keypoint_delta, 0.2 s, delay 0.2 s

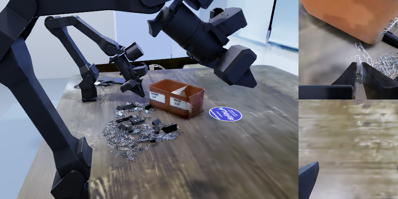R 181 144 456, 77 62 15, 19 1 -98, 86. L -32 396 972, 53 83 -15, -26 -1 -96, 4. Camera 435, 0 40 92, 100 0 0

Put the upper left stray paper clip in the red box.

R500500500500500500500500500 L500476498506498507503498499
